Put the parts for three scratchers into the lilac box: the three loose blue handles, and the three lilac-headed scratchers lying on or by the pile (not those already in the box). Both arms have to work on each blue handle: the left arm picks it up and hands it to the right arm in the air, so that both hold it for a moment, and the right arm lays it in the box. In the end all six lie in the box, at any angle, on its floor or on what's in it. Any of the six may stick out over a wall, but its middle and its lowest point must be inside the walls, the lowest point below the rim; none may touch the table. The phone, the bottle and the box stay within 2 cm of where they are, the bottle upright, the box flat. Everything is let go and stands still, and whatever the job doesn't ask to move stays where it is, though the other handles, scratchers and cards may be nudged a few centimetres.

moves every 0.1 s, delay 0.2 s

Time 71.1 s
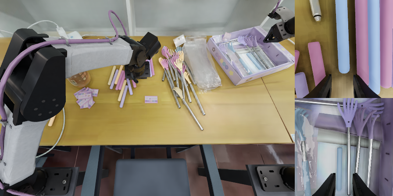C563 R637600373496593537594491532020 L492626344495593537599502510025

R501504500
R501504500
R501504500
R501504500
R501504500
R501504500
R501504500
R501504500
R501504500
R501504500
R501504500
R501504500 L499500504501499500500
R501503500 L499500508501498499500
R501503500 L498500512502497499500
L498499517503497498500
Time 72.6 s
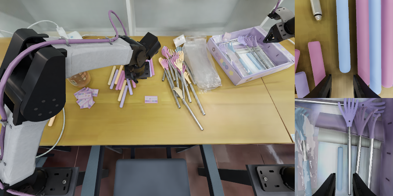C563 R637600373496593537594491532020 L491627344494593536599502510025

L496499517503497498500
L496499516502497498500
L498499512502498499500
L500499508
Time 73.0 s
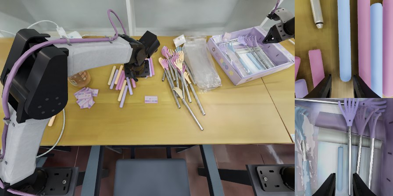C563 R637601373496593536594491532020 L491627347494593537599501512025

L500499505
L500499504
L500499504
L500499504
L500499504501499499475
L500499504501499499475
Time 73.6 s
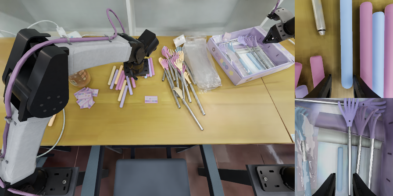C563 R637601373496593537594491532020 L490627349494593538599501513025

L500500503501499499490
L501500502500500499490
L501499501500500500490
hold
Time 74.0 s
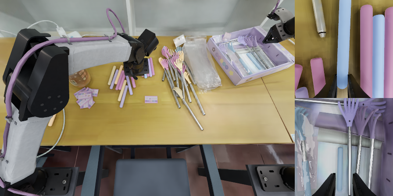C563 R637601373496593537594491532020 L490627349494592538599501513011

hold
hold
hold
R475498494498500506500 L499486499502500498490
